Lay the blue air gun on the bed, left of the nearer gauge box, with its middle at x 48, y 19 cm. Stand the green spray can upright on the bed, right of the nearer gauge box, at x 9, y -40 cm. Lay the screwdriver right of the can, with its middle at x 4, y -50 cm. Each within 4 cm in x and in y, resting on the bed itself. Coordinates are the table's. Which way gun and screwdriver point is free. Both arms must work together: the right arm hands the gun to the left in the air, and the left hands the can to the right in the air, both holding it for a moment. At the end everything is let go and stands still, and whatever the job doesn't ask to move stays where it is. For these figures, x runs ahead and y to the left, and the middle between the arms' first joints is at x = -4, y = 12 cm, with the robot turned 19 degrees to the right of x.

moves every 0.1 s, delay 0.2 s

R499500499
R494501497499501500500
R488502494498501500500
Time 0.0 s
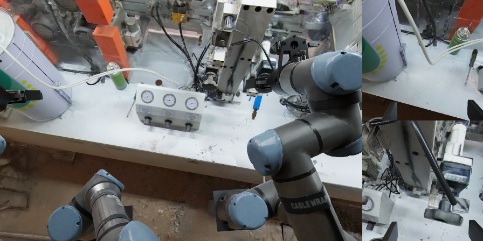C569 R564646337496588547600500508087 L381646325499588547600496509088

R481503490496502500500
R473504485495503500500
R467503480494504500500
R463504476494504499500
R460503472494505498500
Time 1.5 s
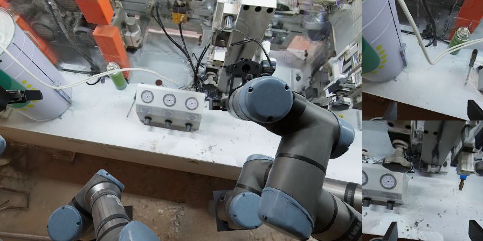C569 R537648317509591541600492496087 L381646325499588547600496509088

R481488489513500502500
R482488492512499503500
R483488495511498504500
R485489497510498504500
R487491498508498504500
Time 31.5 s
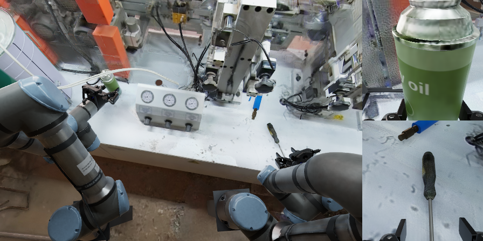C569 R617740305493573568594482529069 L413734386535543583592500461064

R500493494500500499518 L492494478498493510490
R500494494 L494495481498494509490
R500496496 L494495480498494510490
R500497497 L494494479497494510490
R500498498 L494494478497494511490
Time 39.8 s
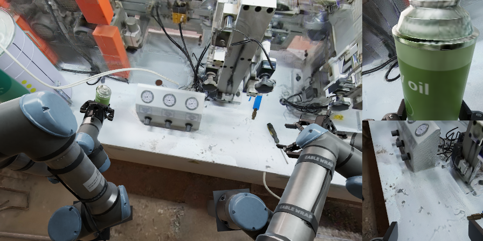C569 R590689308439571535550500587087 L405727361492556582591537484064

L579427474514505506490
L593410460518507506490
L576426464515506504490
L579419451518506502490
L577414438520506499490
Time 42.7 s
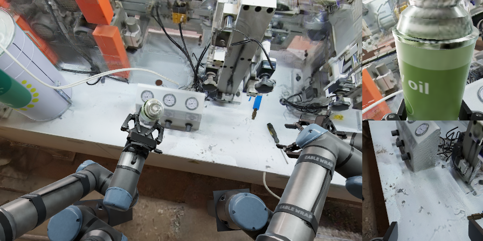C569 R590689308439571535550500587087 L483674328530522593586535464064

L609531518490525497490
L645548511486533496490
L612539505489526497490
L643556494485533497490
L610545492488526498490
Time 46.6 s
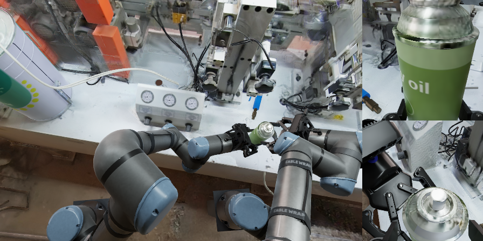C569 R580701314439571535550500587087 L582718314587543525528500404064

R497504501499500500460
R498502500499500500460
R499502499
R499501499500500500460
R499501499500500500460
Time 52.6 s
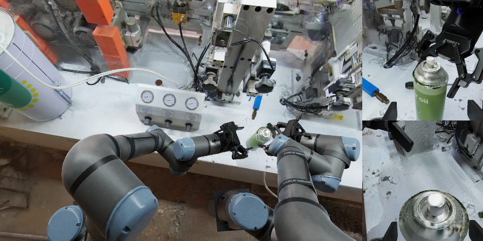C569 R584720316439571535550500587087 L569708310587543525528500404087

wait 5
R504495499
R507491497
R511486495
R514483494
R515482493
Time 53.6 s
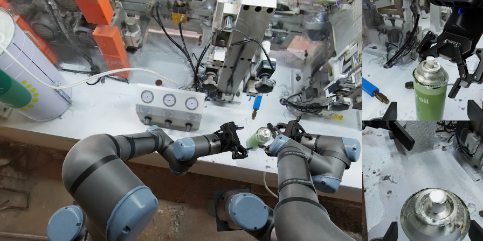C569 R585719315439571535550500587087 L569708310587543525528500404087

R515481492
R513484494
R513484494
R513484493
R514483493
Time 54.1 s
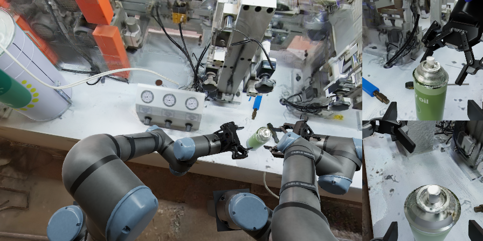C569 R589714313439571535550500587087 L569708310587543525528500404087

R515482492
R515482492
R516481492
R513484494
R508484499500503499500
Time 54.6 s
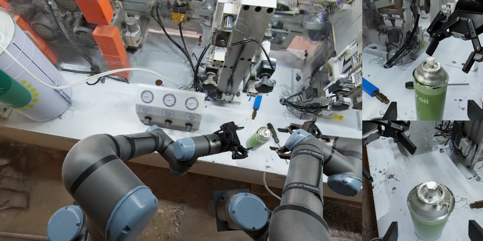C569 R594709310439571535550500587087 L569708310587543525528500404087

R503483504500506499500
R499482509501509499500
R496480512501510498500
R494480513501511499500
R494482512501510499500
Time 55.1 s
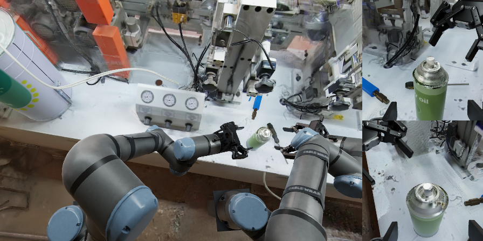C569 R595705311442572538554500584087 L569708310587543525528500404087

R494482512501510499500
R494481512501511499500
R494481513501511499500
R494481513501511498500
R494483512501510498500
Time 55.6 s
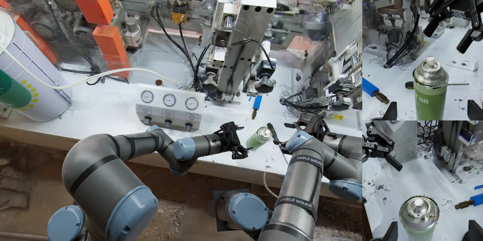C569 R594699315447572545563498577087 L569708310587543525528500404087

R494484511501510498500
R495486509501508499500
R496487508501507499500
R496488508501507499500
R497489507501506499500
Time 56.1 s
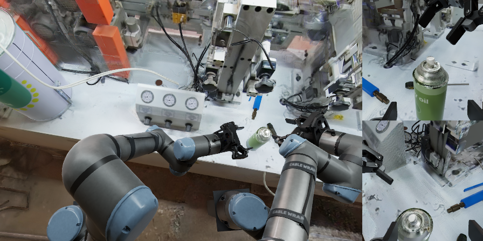C569 R592694318454572551571496570087 L569708310587543525528500404087

R497490507501506499500
R497491506501505500500
R497492506500505500500
R497492505500504500500
R497493505500504500500
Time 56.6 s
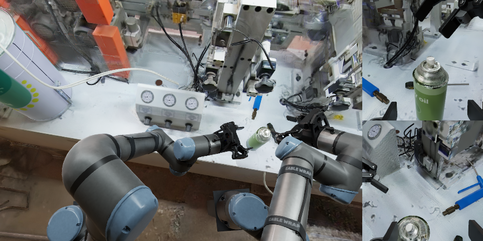C569 R591692320457572554575495566087 L569708310587543525528500404087

R498494504500504499500
R498494504500503499500
R498495503501503499500
R498495503
R498496503501502500500
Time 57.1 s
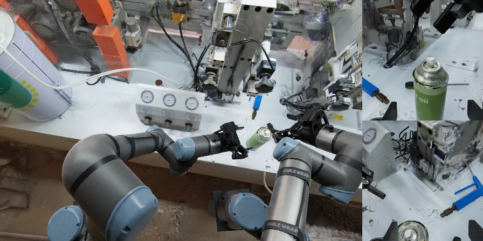C569 R591690322459572556578495563087 L569708310587543525528500404087

R498496503500502500500
R499496503
R499496503500502500500
R499496502
R499495503501502499500
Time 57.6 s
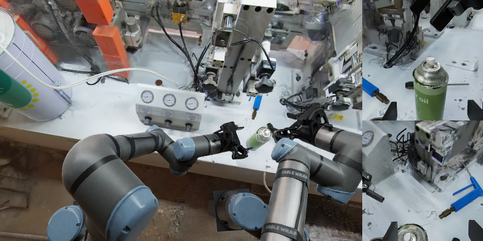C569 R591689322461572557579495561087 L569708310587543525528500404087

R499495503501502499500
R499495503500503499500
R498496502
R498497502
R499498501
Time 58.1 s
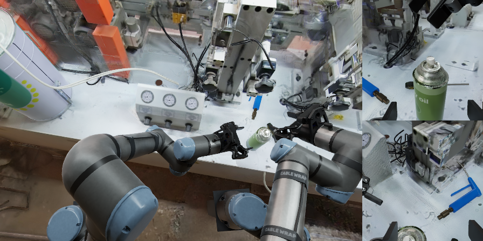C569 R590688323462572558580494559087 L569708310587543525528500404087

R499498501
hold
hold
L499500501
L496498504501501501500
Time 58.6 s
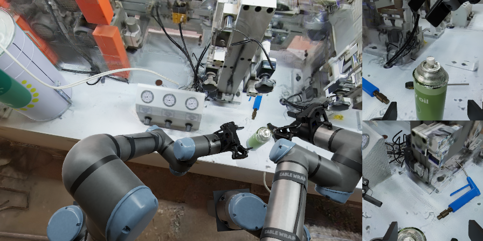C569 R590687323463573558581494559087 L569708310587543525528500404087

L491496508501501503500
L485492514501502505500
L478489519501503507500
L471485523501503509500
L464482525502504511500
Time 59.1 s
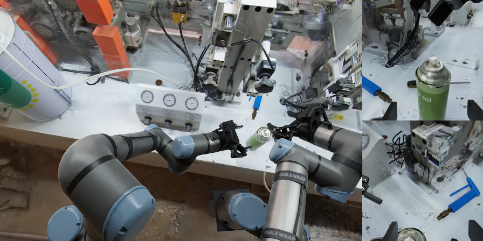C569 R590687324463573558581494559087 L566707313586546524527502404087

L457480526501505512500
L450477525501506513500
L443475522500507513500
L437472519500508512500
L433471513499508512500
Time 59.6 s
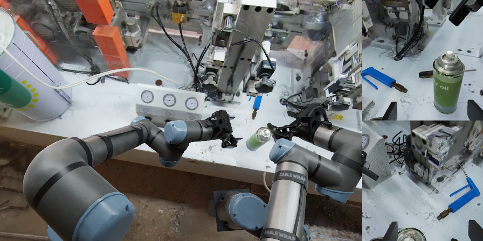C569 R590687324463573558581494559087 L555702321581555521522506403087

L430469507498509510500
L428468501497509509500
L428468494497509507500
L429467487497509505500
L431468481496509504500
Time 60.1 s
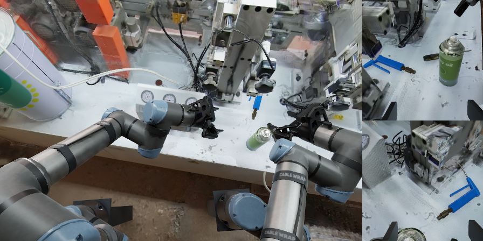C569 R590687324463573558581494559087 L535693324576564513512507401087

L435468476496509502500
L440469472496508500500
L445471470496507499500
L451473468497506497500
L457475468497505497500
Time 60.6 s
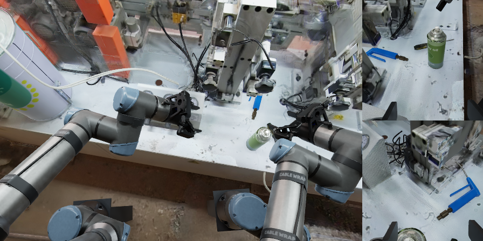C569 R590687324463573558581494559087 L513682318574567503502503400087

L464478469498504496500
L470480472498504496500
L476484476499503496500
L482487480499502497500
L487491486
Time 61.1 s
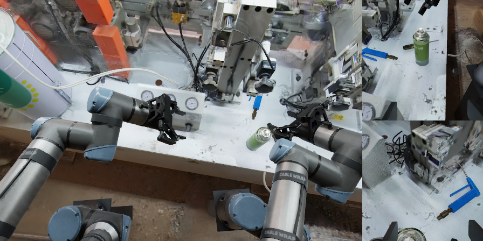C569 R590687324463573558581494559087 L502676309577564498497500400087

L492494491
L496497495
L498498497
hold
hold
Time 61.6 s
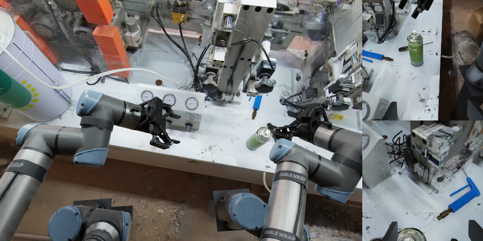C569 R590687324463573558581494559087 L500674306577563497497500400087

hold
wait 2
R501502501500501500500
R503506506498503501500
R506514512495506502500
R509522520491510503500
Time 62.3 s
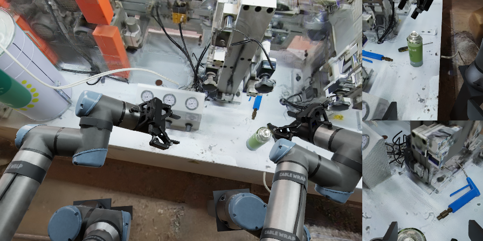C569 R590687324463573558581494558087 L500674306578563497497500400087

R512531528488514504500
R514540536485518504500
R516547543483521504500
R516554548482525504500
R516559551482527504500
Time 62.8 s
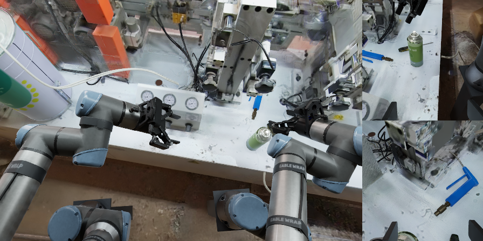C569 R594696331468578554588504547087 L500674306578563497497500400087

R514563553482529504500
R512565553483531503500
R509565552485531502500
R506564549487531501500
R504561545489529501500
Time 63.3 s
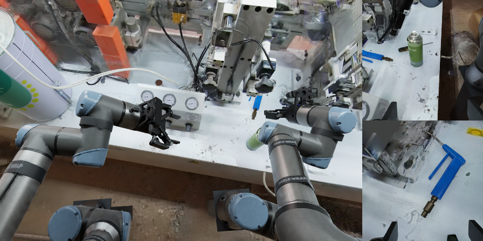C569 R598714346479586546597514518087 L500674306578563497497500400087

R502556539491527500500
R501549533493524500500
R500540526495519500500
R499529519497514500500
R499518513498509500500
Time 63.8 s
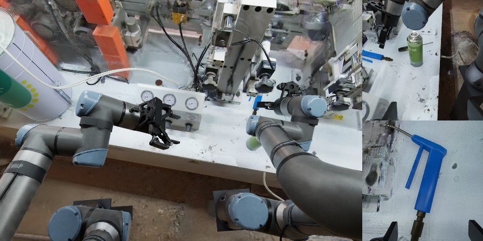C569 R600732359492591541598515486087 L500674306578563497497500400087

R499510508499505500500
R500505505
R500502503
hold
hold
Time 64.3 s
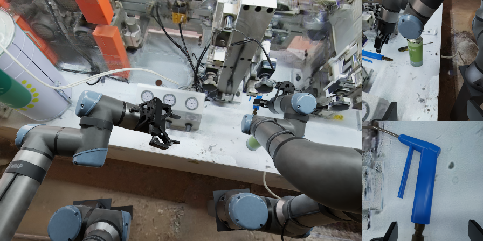C569 R600736361494591540597515480087 L500674306578563497497500400087

hold
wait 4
R497502501497502501481
R494505503494504502481
R491507504491507504466
R489508505489508504466
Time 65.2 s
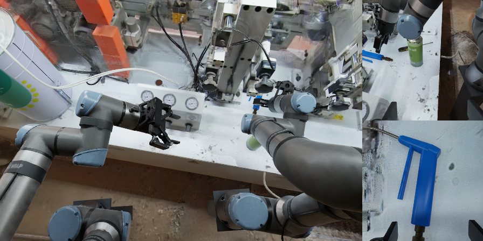C569 R599736361494592540597515479087 L500674306578563497497500400087

R488509505488509505481
R488509506487509505485
R490513506490507504500
R493516506493504503500
R495519506496502502500
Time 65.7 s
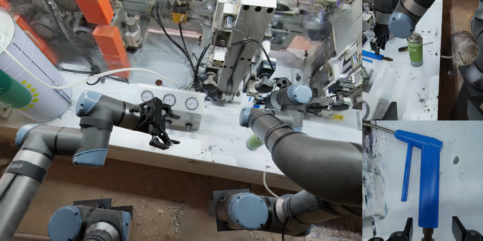C569 R596739363492595529594517469053 L500674306578563497497500400087

R496518505
R497516504
R498514503
R499511503
R499509502
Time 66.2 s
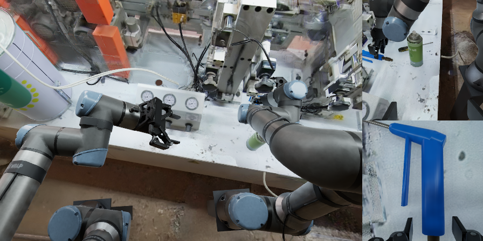C569 R595744365491596526593518467053 L500674306578563497497500400087

R499506501500500500460
R499504501500500500460
R499502500500500500460
hold
R500501500500500500463
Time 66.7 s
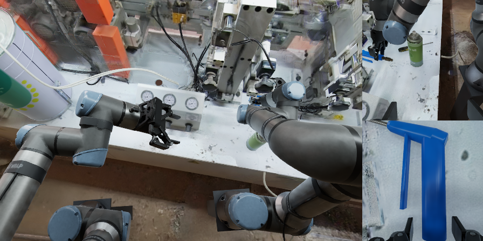C569 R595746366491596526593518467034 L500674306578563497497500400087

R500501499500500500468
R500501499499500500468
R500501499499500500468
hold
hold
hold
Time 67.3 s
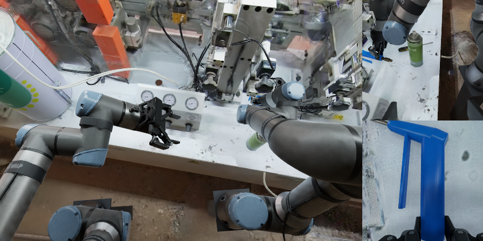C569 R595746366491596526593518467032 L500674306578563497497500400087

hold
R501495497501501501490
R502490495
R502484493502502502490
R503479493504502502490
R503476493504502502490
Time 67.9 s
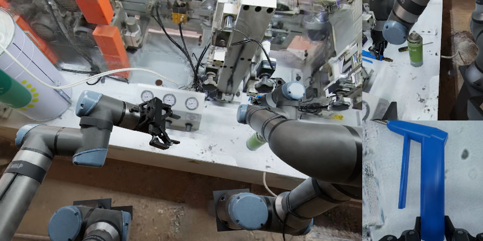C569 R595745365491596526593518467031 L500674306578563497497500400087

R503476493504502502490
R503481495503501501490
R502487497
R501492499
R501495500
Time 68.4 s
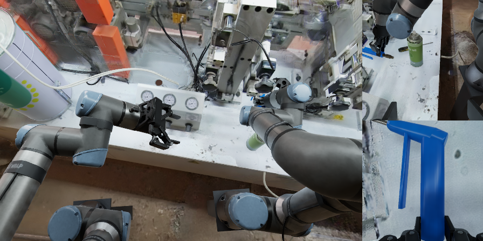C569 R595739363490595529592520466031 L500674306578563497497500400087

R501496500
R501497500
R501497500
R500498501
hold
